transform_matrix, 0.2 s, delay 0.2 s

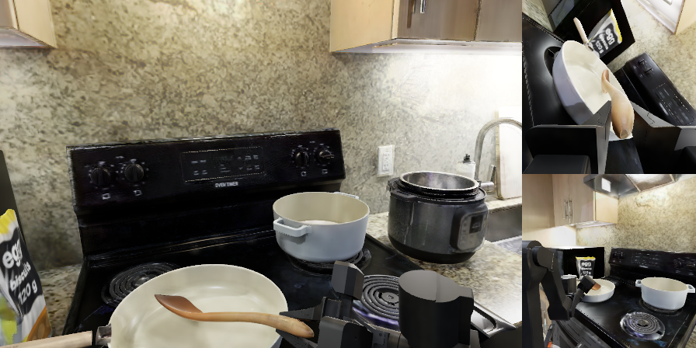R 341 233 100, 84 53 -9, 39 -49 78, 14. Camera 10 430 417, 87 -43 -26, -45 -89 -2
matrix: -0.374 0.393 0.840 0.341 0.688 -0.491 0.535 0.233 0.622 0.778 -0.087 0.100; gripper: 0.014

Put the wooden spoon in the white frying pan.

matrix: -0.370 0.398 0.840 0.342 0.687 -0.492 0.535 0.233 0.626 0.775 -0.091 0.090; gripper: 0.000
